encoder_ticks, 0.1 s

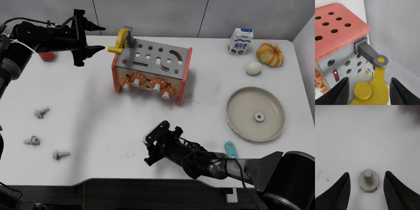R joints 58 103 -36 21 -17 -15, 236 0 67, 48 53 -70, 74 -67 -1, 36. L joints -4 100 -84 -51 44 -47, 467 158 263, 55 -59 -60, 70 -7 71, 44. Camera -2 -5 851, 41 -1 -91, 3 -100 3
2702,3219,1639,2292,1854,1877,36,1998,3190,1097,1469,2550,1517,44

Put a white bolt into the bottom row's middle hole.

2699,3251,1624,2294,1849,1875,36,1998,3190,1097,1469,2550,1517,44
